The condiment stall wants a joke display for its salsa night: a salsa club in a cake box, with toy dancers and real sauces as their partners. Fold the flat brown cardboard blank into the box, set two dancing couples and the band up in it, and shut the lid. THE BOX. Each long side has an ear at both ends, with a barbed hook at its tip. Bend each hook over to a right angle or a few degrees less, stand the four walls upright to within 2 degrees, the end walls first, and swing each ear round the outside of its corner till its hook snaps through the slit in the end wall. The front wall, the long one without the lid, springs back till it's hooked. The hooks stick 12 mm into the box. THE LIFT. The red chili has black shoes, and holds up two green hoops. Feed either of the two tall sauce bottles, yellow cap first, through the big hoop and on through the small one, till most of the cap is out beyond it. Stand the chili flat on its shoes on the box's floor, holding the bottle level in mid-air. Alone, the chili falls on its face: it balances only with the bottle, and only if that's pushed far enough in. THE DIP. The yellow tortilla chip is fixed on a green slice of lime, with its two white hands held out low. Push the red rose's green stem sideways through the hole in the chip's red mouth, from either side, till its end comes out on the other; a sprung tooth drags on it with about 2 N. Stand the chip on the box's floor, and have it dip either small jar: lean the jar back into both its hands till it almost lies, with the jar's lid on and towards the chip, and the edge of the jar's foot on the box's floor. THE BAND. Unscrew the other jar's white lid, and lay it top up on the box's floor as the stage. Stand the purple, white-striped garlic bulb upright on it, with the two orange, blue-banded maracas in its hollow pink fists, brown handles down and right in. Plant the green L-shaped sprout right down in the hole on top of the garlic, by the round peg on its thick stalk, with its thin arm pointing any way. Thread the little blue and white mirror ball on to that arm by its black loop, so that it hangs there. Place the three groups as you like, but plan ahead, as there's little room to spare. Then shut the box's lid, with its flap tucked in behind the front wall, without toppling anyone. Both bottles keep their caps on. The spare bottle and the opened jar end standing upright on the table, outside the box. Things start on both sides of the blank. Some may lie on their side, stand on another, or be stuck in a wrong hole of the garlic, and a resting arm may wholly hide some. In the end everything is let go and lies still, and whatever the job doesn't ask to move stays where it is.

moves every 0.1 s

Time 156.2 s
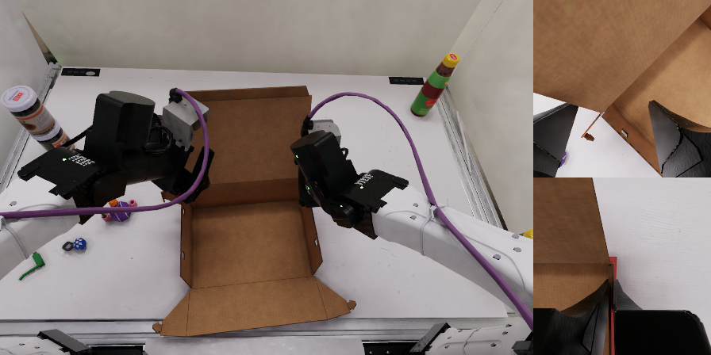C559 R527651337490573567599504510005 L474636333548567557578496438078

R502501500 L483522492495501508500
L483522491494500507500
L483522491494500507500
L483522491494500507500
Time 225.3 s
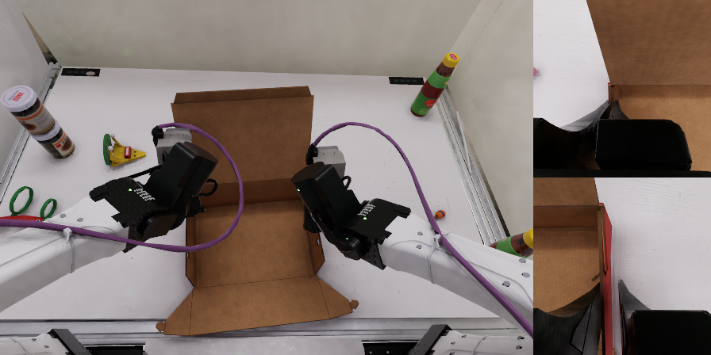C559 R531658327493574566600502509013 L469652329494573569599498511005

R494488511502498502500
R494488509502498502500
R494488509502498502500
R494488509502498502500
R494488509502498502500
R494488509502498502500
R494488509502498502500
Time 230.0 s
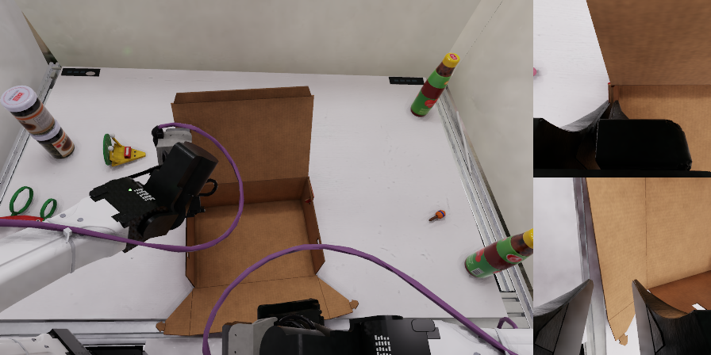C559 R512652269453583530499466594042 L469652329494573569599498511005

R521518494508497490500
R521519494508497489500
R520517496507498490500
R519518502505501491500
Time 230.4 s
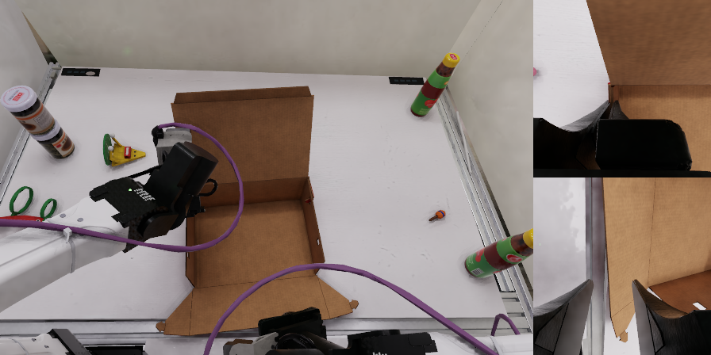C559 R513654266455583532493461592042 L469652329494573569599498511005

R518519505504502493500
R517521506503502494500
R515522506503502494500
R511518505502501496500
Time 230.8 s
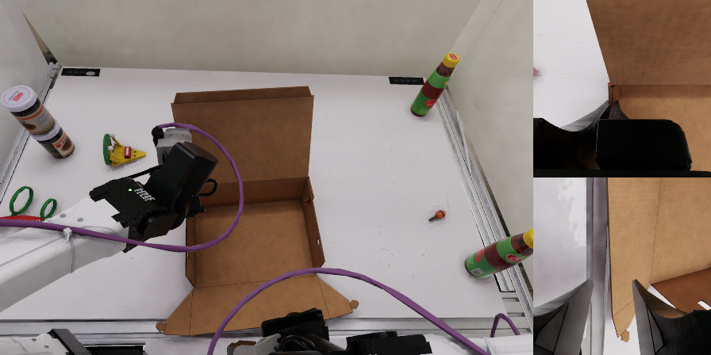C559 R515657266457584533492460591042 L469652329494573569599498511005

R509514505502501497500
R509511504502502497500
R510510503502501497500
R510510503502501497500
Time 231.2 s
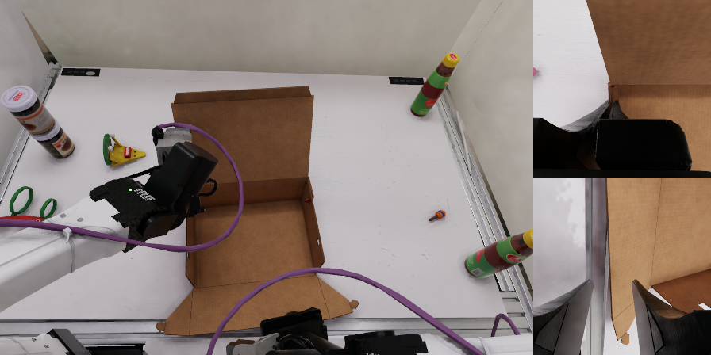C559 R515657267457584533492460591042 L469652329494573569599498511005

R511510503502501496500
R511510503502501496500
R511510503502501496500
R511510503502501496500
R511510503502501496500
R511510503502501496500
R511510503502502496500
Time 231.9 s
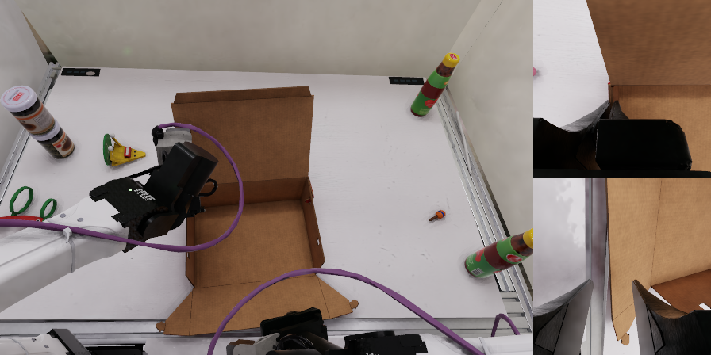C559 R515658267458584533492460591042 L469652329494573569599498511005

R510509502502501497500
R508506502502501498500
R505504501
R504502501
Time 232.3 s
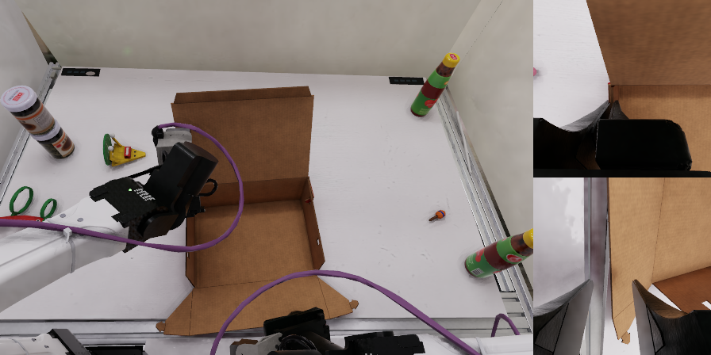C559 R517660267460585534491459591042 L469652329494573569599498511005

R503502501
R503502500
R503502500
R503502500
R503502500
R503502500
R503502500
R502501501
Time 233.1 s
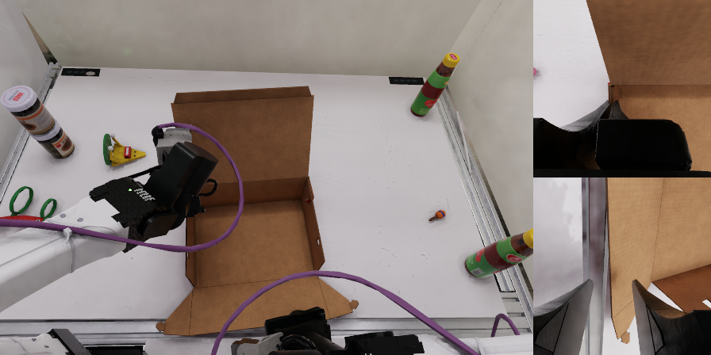C559 R517660268460585535492458591042 L469652329494573569599498511005

hold
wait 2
R499501506500501500510
R499503513500501500510
R498508516500500500507
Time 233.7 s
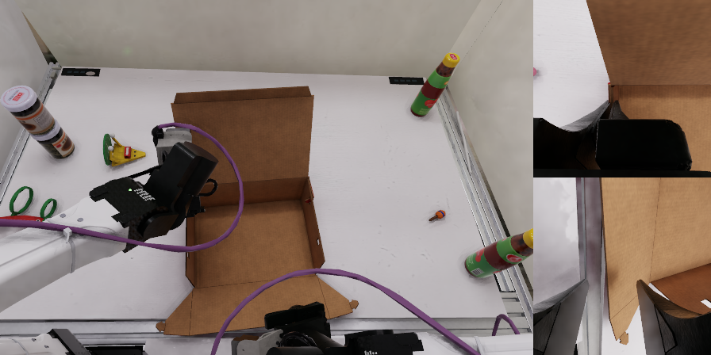C559 R517660270461584537494458590051 L469652329494573569599498511005

R498512518
R497512512499497500500
R495510509498496500500
R494502506496496500500
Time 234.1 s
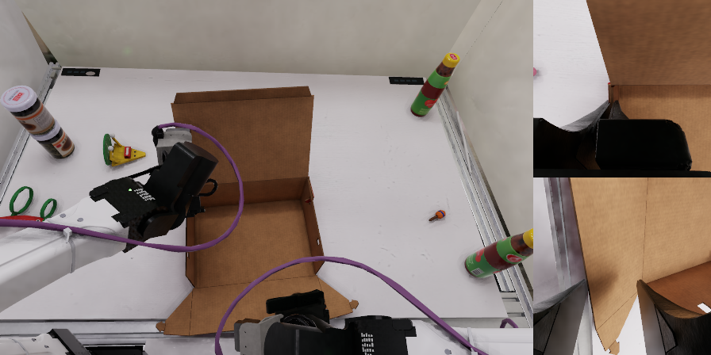C559 R518663275462584538495456590051 L469652329494573569599498511005

R493497505494496500500
R494492506491496500500
R493487508490496500500
R492483510489497500500
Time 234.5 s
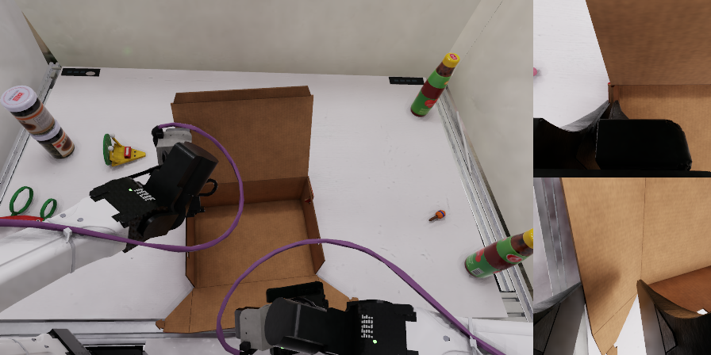C559 R518663278462587532495463593051 L469652329494572569599498511005

R491482510489496500500
R491484511488496499492
R492485511487495499492
R492486512486495500488
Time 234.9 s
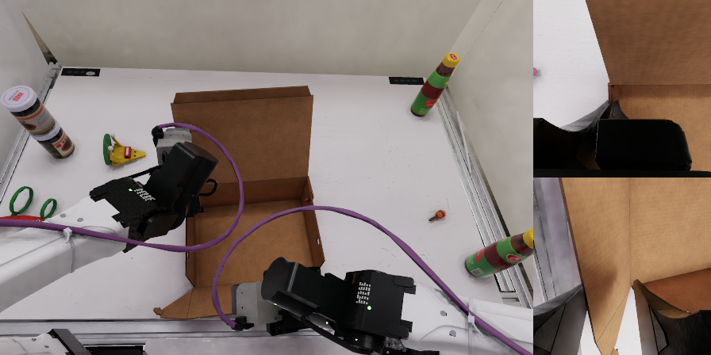C559 R517659283464590524495473596044 L469652329494572569599498511005

R493487512486495500493
R493489511486495500489
R493490511485494500493
R493491510485494501489
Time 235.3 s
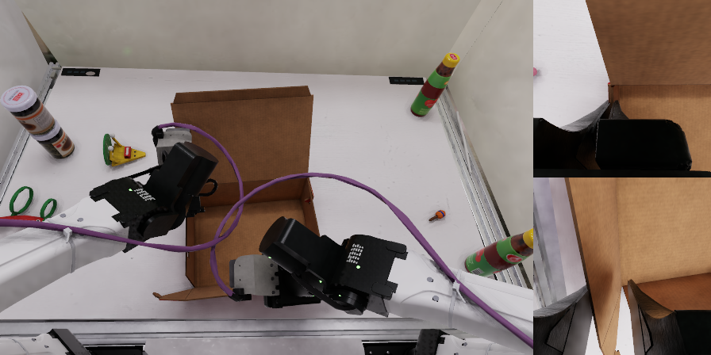C559 R517658288465593513495484599032 L469652329494572569599498511005

R493492510486495501493
R493492505489495502495
R493493503490495502494
R494493502491495502494
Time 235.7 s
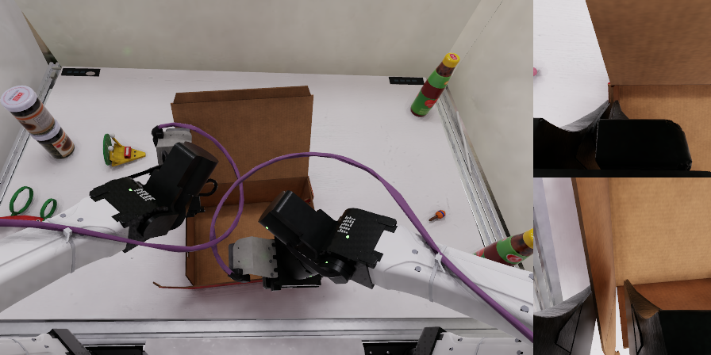C559 R517657291466594504494493600023 L469652329494572569599498511005

R494493503492496502495
R494493503493497502493
R494493502493497502493
R495495499493497502489
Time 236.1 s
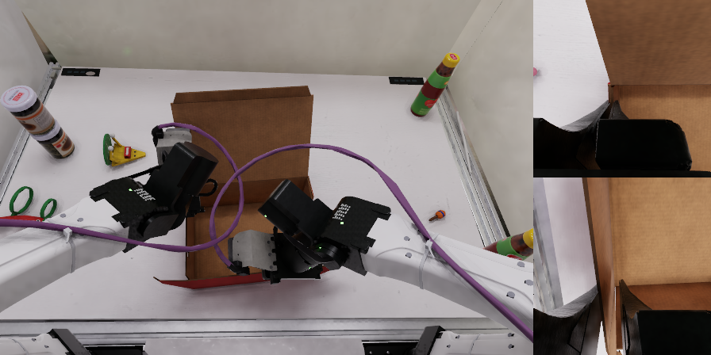C559 R516657292467594500493498600014 L469652329494572569599498511005

R496497497493497503493
R496497495494497503500
R496497496495498503500
R496497497496498502500
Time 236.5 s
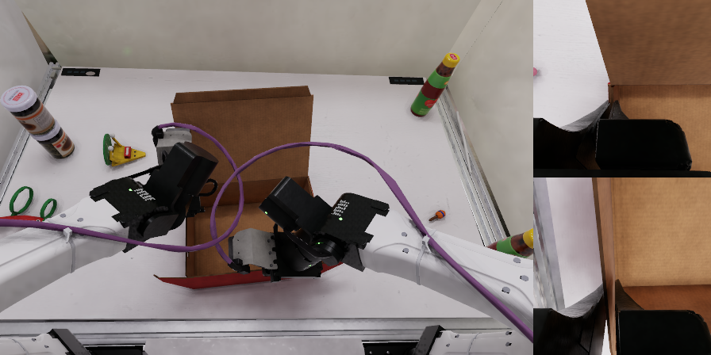C559 R516658292467594497493500600007 L469652329494572569599498511005

R496497497496498502500
R496497497496498502500
R496497497496498502500
R496497497496498502493
R496496497496498502493
R496495499498499502500
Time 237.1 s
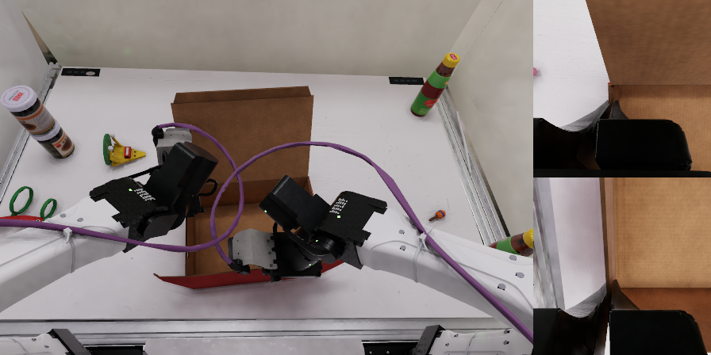C559 R516658291467594495491502600002 L469652329494573569599498511005

R497495498
R497495498
R497495498
R497496498
R497495498
R497496498
R497495498
R497495498
R497496498
R497496498
R497495498
R497496498
R497496498
R497495498
R497496498
R497496498
R497495498
R497495498
R497495498
R497496498
R497495498
R497496498
R497496498
R497496498
R497496498
R497496498
R497496498
R497496498
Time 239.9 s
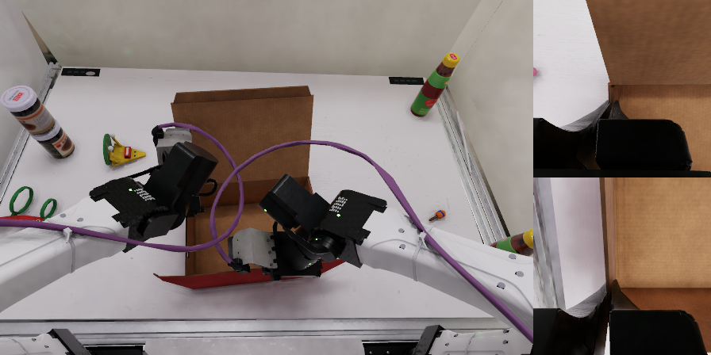C559 R516658291467594494491503600002 L469652329494572569599498511005

R497497498
R497497498
R497498498
R497498499
R497500499 L500499500
R497501499 L499497501
R497503499 L499498501
R497505499 L500497501
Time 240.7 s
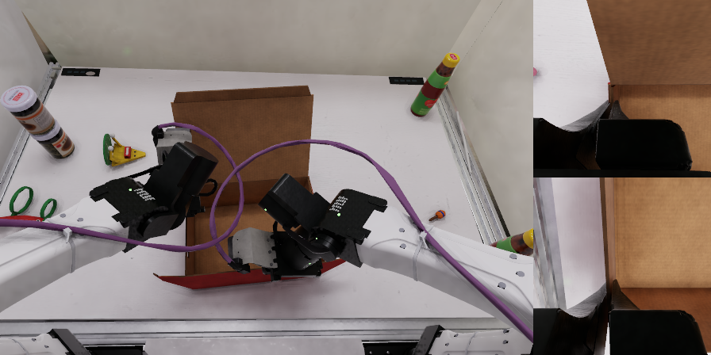C559 R516657291467594494491503600002 L469652329494572569599498511005

R497505499 L501497501501500499540
R497505499 L501497501501500499540
R497505499 L501496502501500499536
R498505500 L506489508505500496505
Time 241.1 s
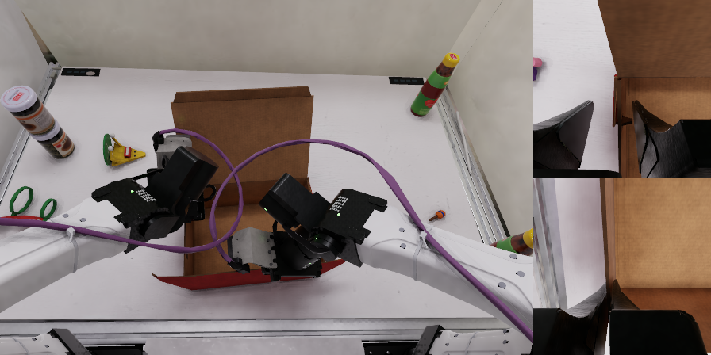C559 R516657291466594493491504599002 L466655326491576564599503511045

R499505500 L509486511506500495500
R499505500 L509486512507500494500
R500505500 L510485512507499494500
R500505500 L510485512507499494500
R500505500 L510477512507499494500
R500505500 L510468512507499494500
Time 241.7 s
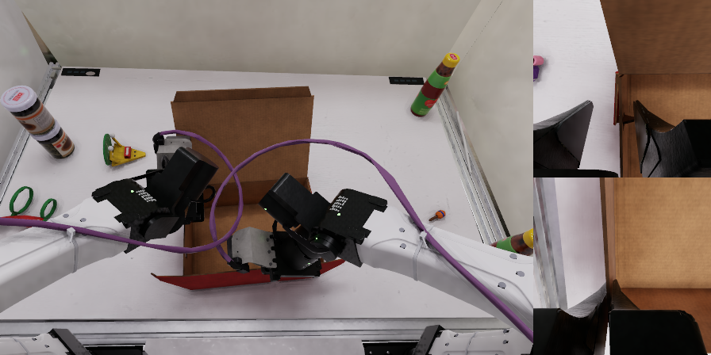C559 R516657291465594493491504599002 L466656325490577563599505510046

R500505500 L511468513507499494500
R500505500 L512462513508499493500
R501506500 L511463511509499492500
R502506499 L511463509509499492500
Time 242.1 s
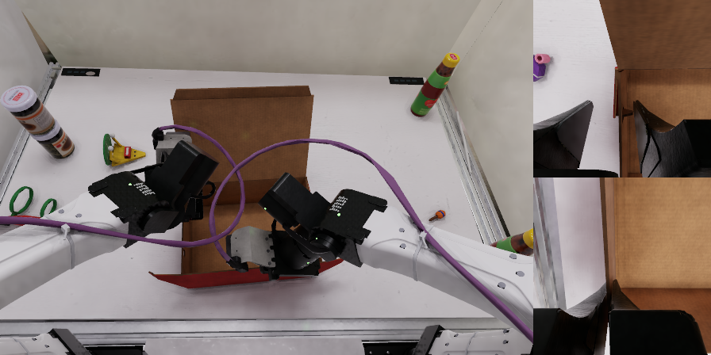C559 R515657291464593494491503600002 L465653325489578562599506510046

R503506499 L511462510510499492500
R504506498 L512460511510499491500
R504506498 L513459511511499491500
R505506498 L513460510511499491500
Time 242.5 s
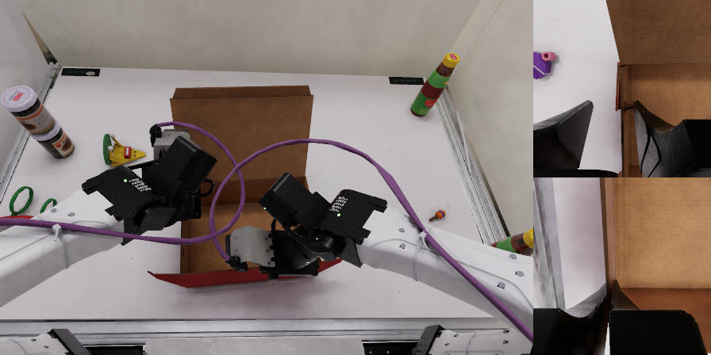C559 R514657291463593494491503600002 L465650324488578561599507510046

R505506498 L513461510511499491500
R505506498 L513463510511498491500
R505506498 L513466512511498491500
R505505498 L513468512511498491500
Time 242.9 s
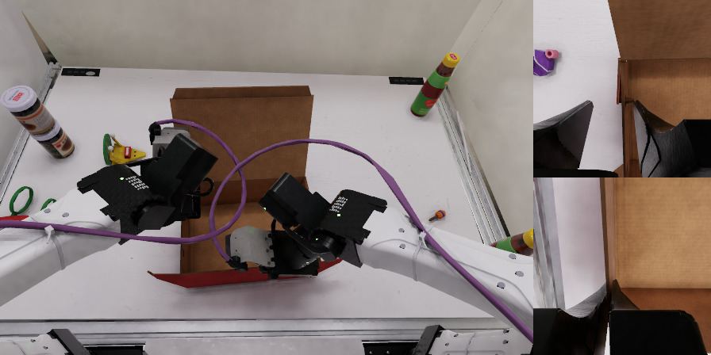C559 R514657291463593494491503600002 L465648323488579561599508509046

R505505498 L512469513512498490500
R505505498 L513469514512498490500
R505505498 L513469514512498490500
R505505498 L513470514512498490500
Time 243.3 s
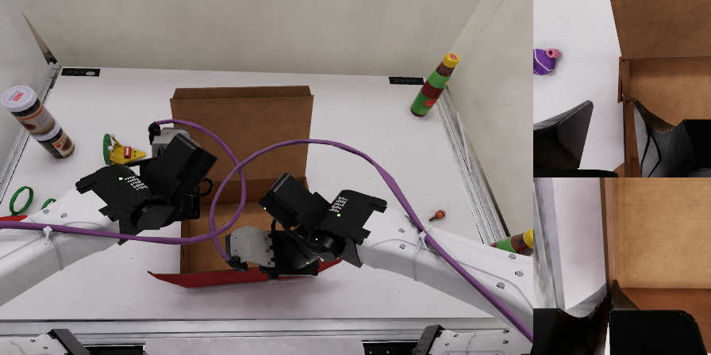C559 R514657291463593494491503600002 L465648323488579561599508509046

R505505498 L513470514512498490500
R505505498 L513470514512498490500
R505505498 L513470515512498490500
R505505498 L513470515512498490500
R505504498 L513472514511498491500
R505505498 L512477513510498492500
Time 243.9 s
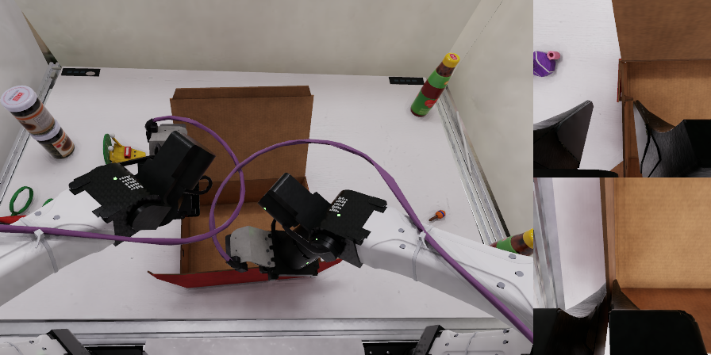C559 R514657291463593494491503600002 L465645323490577562599505510046

R505505498 L511479513509498493500
R505505499 L511480512509498493500
R506504499 L511480512509498493500
R506504499 L510480512509498493500
R505504498 L510480512509498493500
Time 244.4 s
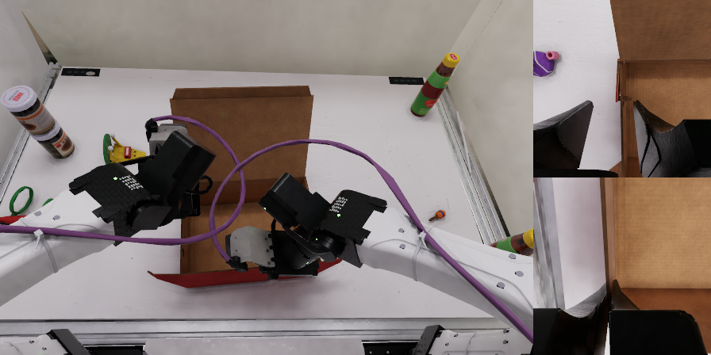C559 R514657291463593494491503600002 L466645323490577563599505510046

R505504498 L510480512509498493500
R505505498 L510480512509498493500
R505505499 L510480512509499493500
R505504498 L510480512509499494500
R505504498 L509481512508499494500
R505505498 L508484511507499495500
R506505499 L507485510507499495500
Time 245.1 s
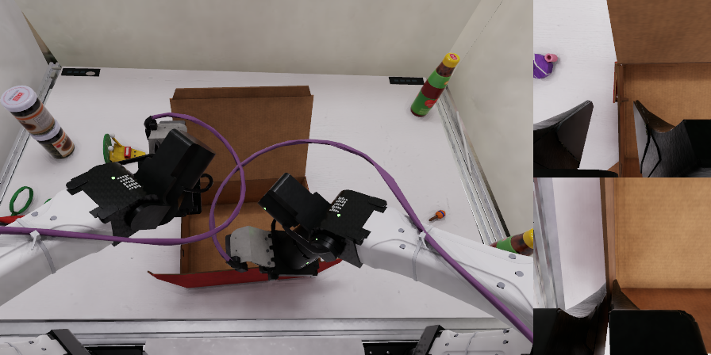C559 R514657291463593494491503600002 L466644324491576564599503510046

R506505499 L507486510507499495500
R506504499 L507486510507499495500
R504505497500500496498 L503478503505499495500
R503505497500500495498 L498469496503500494500
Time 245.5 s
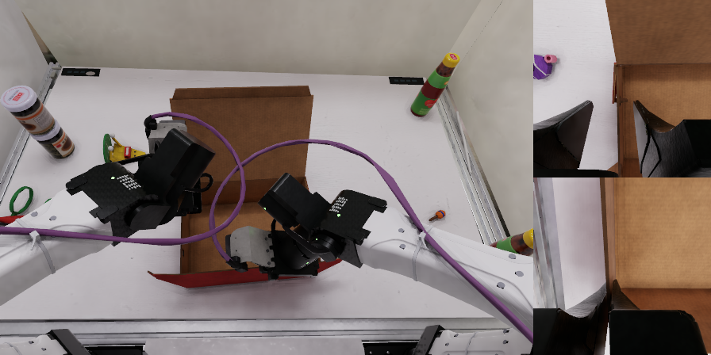C559 R514657291463593494491503600002 L466643324492576564599502510046

R503505497500500494498 L492474483499503493483
R503505498500500493498 L487484471496505491483
R503505499500500493498 L484498462492507492488
R503504499499501493498 L480511457488509493486
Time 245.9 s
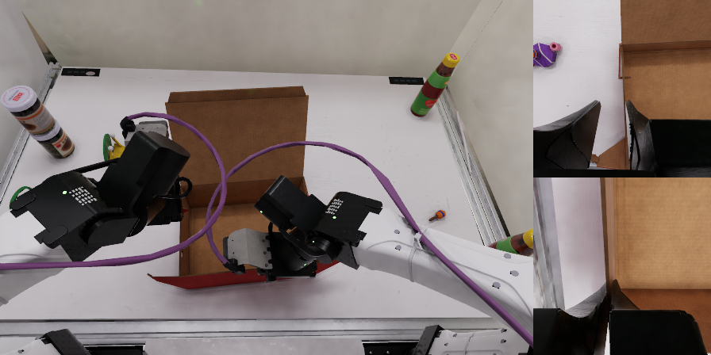C559 R514658291465593495490502600002 L463637316500577564600494507028

R504503499499501494498 L480516456486510494487
R505503499499501495498 L482516456486510494490
R505503499499501495498 L483515456487511494490
R505503499499501495498 L485514457487511494490
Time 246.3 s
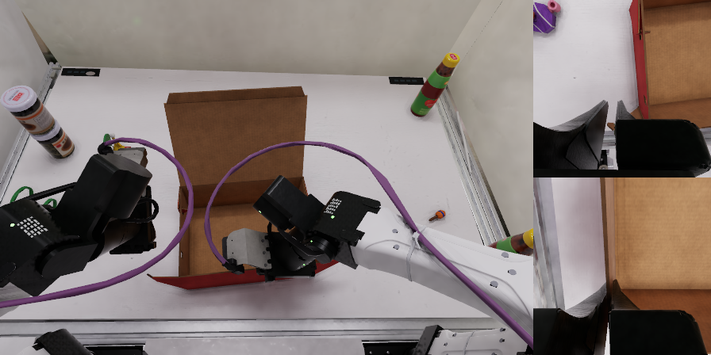C559 R513658291465593494490502600002 L456640303508584554599490501009

R505503499499501495498 L486514460488511494494
R505503499499501495498 L491511469490509495500
R505503499499501495498 L494512474491509496496
R505503499499501495498 L496513479493508496500
